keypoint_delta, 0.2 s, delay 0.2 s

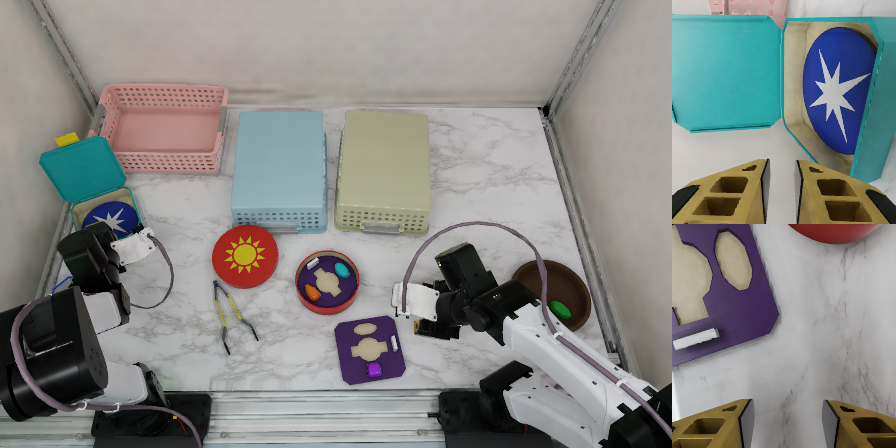R 172 900 342, -37 89 27, 14 -23 96, 37. L -450 875 495, -36 42 83, 17 91 -38, 13. Camera 969, 1 86 51, 100 -1 0

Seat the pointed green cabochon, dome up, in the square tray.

R564482550520503523534505505 L500500500499496502501505498
